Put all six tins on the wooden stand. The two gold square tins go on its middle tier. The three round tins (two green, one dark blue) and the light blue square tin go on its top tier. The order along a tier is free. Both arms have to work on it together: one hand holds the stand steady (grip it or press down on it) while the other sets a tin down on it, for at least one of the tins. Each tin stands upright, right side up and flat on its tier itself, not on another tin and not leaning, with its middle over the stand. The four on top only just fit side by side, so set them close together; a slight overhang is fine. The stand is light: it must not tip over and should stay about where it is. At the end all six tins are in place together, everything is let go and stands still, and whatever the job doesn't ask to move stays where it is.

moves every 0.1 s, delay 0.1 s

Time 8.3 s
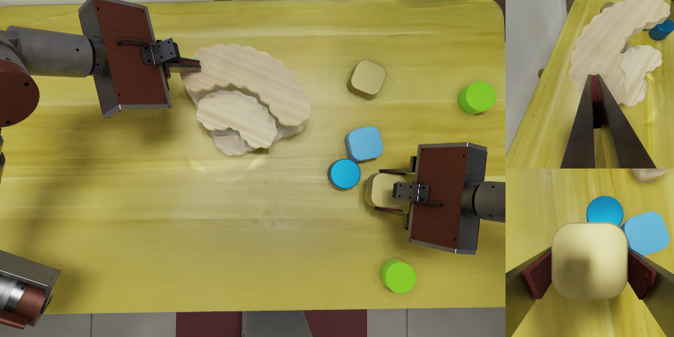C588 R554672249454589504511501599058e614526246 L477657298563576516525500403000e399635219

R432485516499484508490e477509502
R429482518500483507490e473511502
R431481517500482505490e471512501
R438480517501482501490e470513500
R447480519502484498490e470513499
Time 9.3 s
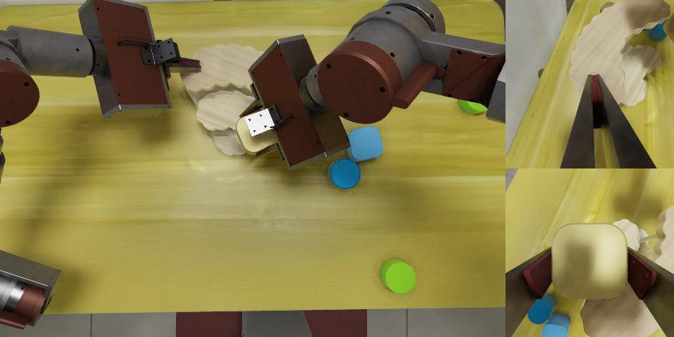C588 R500654271457589482461500592058e588537246 L477657298563576516525500403000e399635219

R495495508502499497490e492504498
R498498504e498501499
hold
hold
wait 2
R500506499500500500508
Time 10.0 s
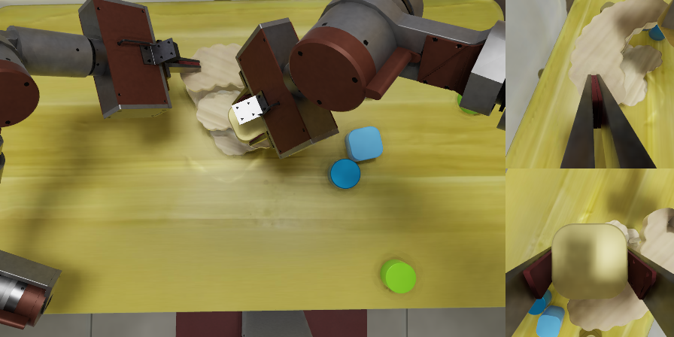C588 R498652275461591483460500592058e584539246 L477657298563576516525500403000e399635219

R500512498
R500513498
R501513498e507517505
R500508499e509515505
R501509500
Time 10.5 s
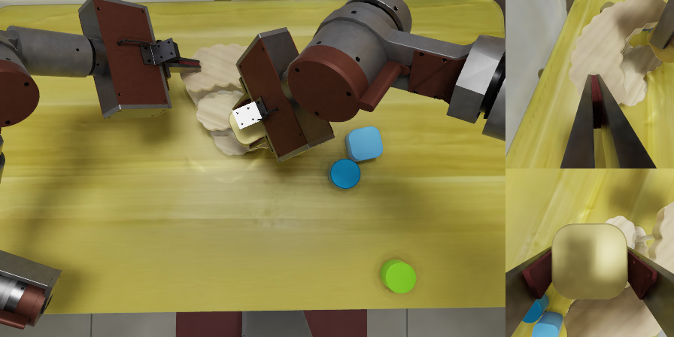C588 R498657274461591483460500592058e585544247 L477657298563576516525500403000e399635219

R501513500
R501514500
R501512500e506517503
R501512500e507519504
R502513502
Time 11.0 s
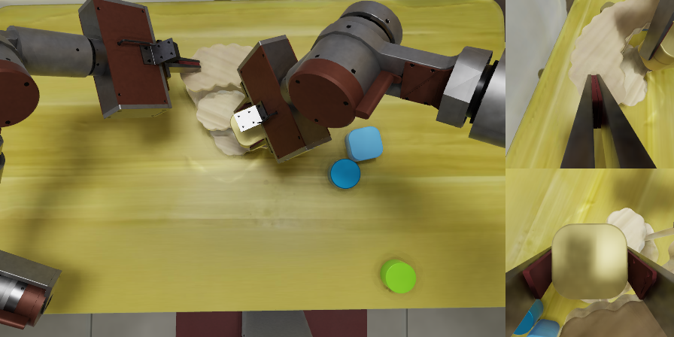C588 R498663274461591483460500592058e586551248 L477657298563576516525500403000e399635219

R501509501
R500506501
R500506501e505514502
R500506500e507515502
R501504500
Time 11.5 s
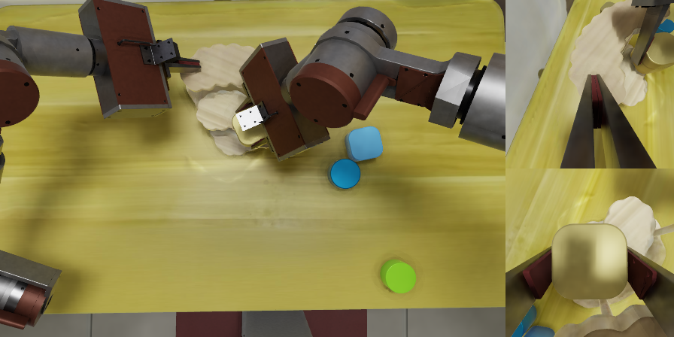C588 R498668275461591484460499592058e588557249 L477657298563576516525500403000e399635219

R501502500500500500514
R500501500500500500505
hold
hold
hold
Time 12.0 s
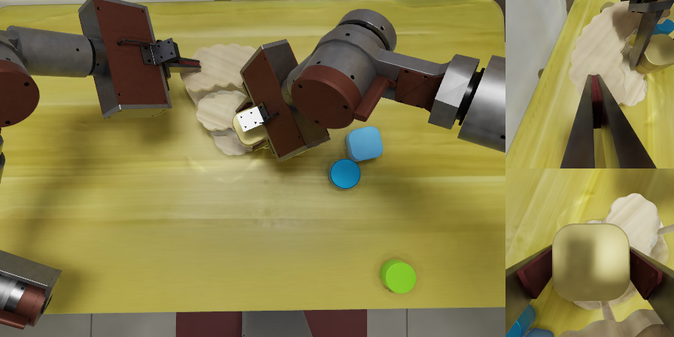C588 R498669274461591483460500592064e589558249 L477657298563576516525500403000e399635219

hold
hold
R499484499
R498469498
R499464499
R500464500e511482501
